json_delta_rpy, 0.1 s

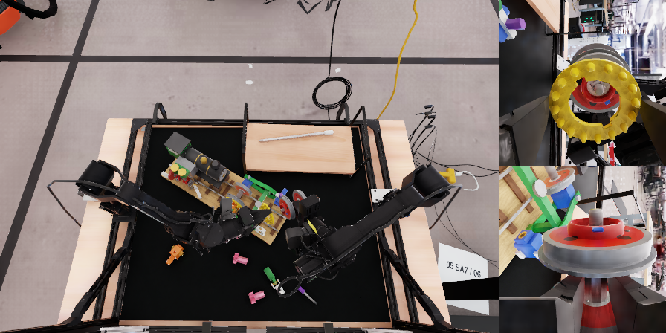R -41 -116 195, 76 46 -45, 46 10 88, 16. L -65 -26 198, 44 -88 -17, -1 -19 98, 64. Camera -297 6 1043, 41 1 -91, 1 -100 -1

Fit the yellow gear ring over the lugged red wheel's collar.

{"right": {"grip": 0.00}, "left": {"position": {"x": 0.9, "y": -2.2, "z": 0.1}, "rotation": {"roll": -0.1, "pitch": 0.0, "yaw": 0.2}, "grip": 0.66}}
